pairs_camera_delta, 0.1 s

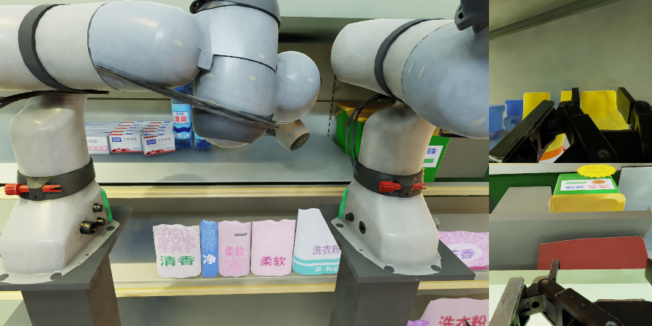R 482 -299 633, -2 60 80, -100 1 -4, 88. L -19 -282 1041, -49 -66 56, 84 -18 52, 44. Camera 369, 2 -92 -38

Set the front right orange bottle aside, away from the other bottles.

L: position x=-5 y=+3 z=+3 rotation rx=-2.0 ry=-0.6 rz=-2.4 grip=+1
